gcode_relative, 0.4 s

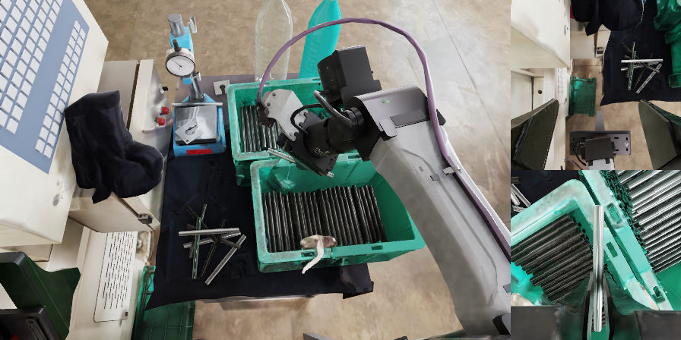R 363 -111 202, 29 43 -85, 88 -47 6, 10. L 155 234 369, 81 -1 -59, -1 -100 0, 87. Camera 107 -10 706, 43 -2 -90, -5 -100 0

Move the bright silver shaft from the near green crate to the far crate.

T1 G91 G1 X30.1 Y17.2 Z3.6 A2.2 B1.6 C-16.2 S0.0
